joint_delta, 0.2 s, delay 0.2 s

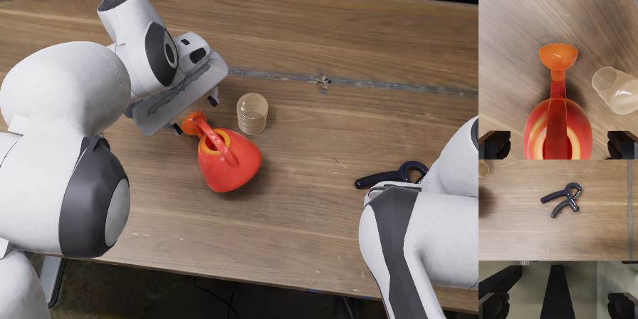R joints -1 -39 1 -158 -1 120 46, 332 -250 325, 1 -2 -100, 0 -100 2, 78. L joints -7 27 2 -112 -32 125 19, 572 139 141, -19 -41 -89, 71 -69 17, 76. Camera 25 -15 1135, 42 5 -91, 13 -99 0

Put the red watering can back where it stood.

L491503495477491542504501
